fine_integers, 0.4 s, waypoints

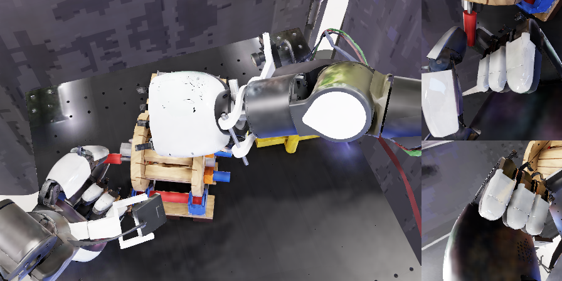R 483 -5 131, 0 0 -100, -38 -93 0, 11, tips 33 88 69, 33 51 73, 25 75 6, 39 75 -6, 52 74 -22. L 509 127 98, 93 -34 -12, -11 5 -99, 11, tips 23 -86 66, 22 -48 68, 23 -72 9, 39 -70 -3, 56 -67 -12. Camera 171 74 698, 47 -14 -87, -29 -96 0
48333,-503,13118,-30797,6064,-71,1115,3327,8815,6862,3331,5104,7342,2458,7476,614,3937,7506,-609,5222,7417,-2230,50934,12711,9787,-10867,15745,-13781,1065,2319,-8598,6629,2249,-4756,6846,2271,-7220,872,3926,-7050,-317,5580,-6707,-1215

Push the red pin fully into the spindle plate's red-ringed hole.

48144,-344,13054,-30808,6027,26,0,3331,8827,6862,3332,5078,7354,2461,7477,619,3940,7506,-605,5217,7415,-2236,50776,12262,9793,-10843,15836,-13906,0,2321,-8608,6631,2249,-4747,6849,2276,-7220,881,3925,-7050,-317,5580,-6707,-1216
